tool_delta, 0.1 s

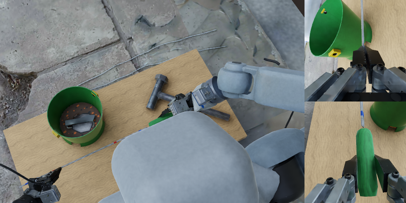R 32 1171 394, -67 73 -15, -44 -21 87, 24. L -288 1169 233, 36 58 73, 34 65 -68, 2. Camera 1481, 0 93 37, 100 0 0

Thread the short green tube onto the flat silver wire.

R507500505500501499476 L500500500500500500498
